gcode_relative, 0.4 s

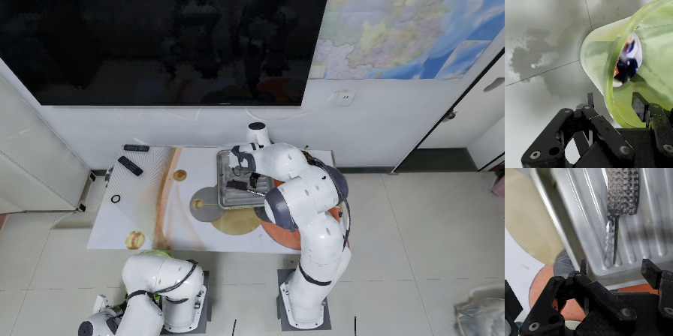R 467 -65 657, -18 -1 -98, 94 -29 -17, 73. L -29 535 322, 34 -12 -93, 90 -23 36, 54. Camera -164 -10 1797, 53 -3 -85, -2 -100 2

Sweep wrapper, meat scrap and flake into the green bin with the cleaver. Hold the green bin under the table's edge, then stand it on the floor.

T1 G91 G1 X1.5 Y-0.9 Z9.9 A0.4 B-0.2 C0.0 S87.8
T2 G91 G1 X-3.2 Y1.9 Z11.8 A-0.2 B0.2 C0.0 S61.7
